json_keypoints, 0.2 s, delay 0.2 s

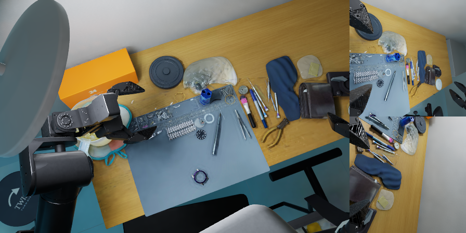R 367 -445 154, 73 32 -60, 38 -92 -2, 92. L 438 51 185, 20 -79 -58, -98 -13 -15, 92. Camera 194 39 960, 26 -5 -96, -19 -98 0
{"right": {"points": [279.4, -483.2, 226.4, 345.9, -393.4, 155.1, 389.0, -497.3, 153.2]}, "left": {"points": [414.4, 146.0, 254.8, 383.0, 43.8, 176.6, 493.1, 58.9, 193.4]}}

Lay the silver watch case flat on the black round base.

{"left": {"points": [377.0, 53.6, 223.3, 314.2, -15.4, 129.1, 421.5, -44.5, 146.0]}}
